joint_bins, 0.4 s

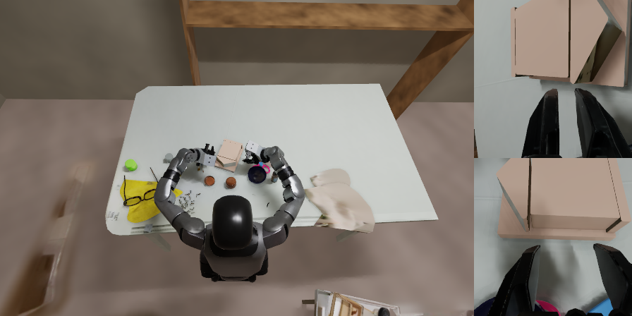R joints -72 -44 40 22 30 38 54, 393 -59 62, 33 66 -67, 93 -34 13, 44. L joints -75 59 -57 27 -11 -17 -52, 397 92 69, 43 -60 -67, -70 25 -67, 13. Camera -199 9 1042, 51 -2 -86, -1 -100 2

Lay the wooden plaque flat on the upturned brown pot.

128 128 128 128 128 128 128 137 133 122 130 149 137 104 144 38
